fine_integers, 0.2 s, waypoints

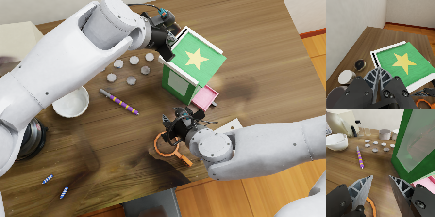R 337 -143 79, 72 23 -66, 30 -95 0, 35. L 496 -191 226, 18 -65 -74, -97 -26 -1, 0. Camera 142 -34 870, 26 -11 -96, -27 -96 4
33680,-14278,7870,-27187,-4200,-12334,3527,49569,-19058,22599,20418,-15741,7999,0

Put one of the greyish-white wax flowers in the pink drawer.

36268,-11812,8057,-27462,-3374,-12616,4127,49458,-18971,22211,20497,-15781,7894,0
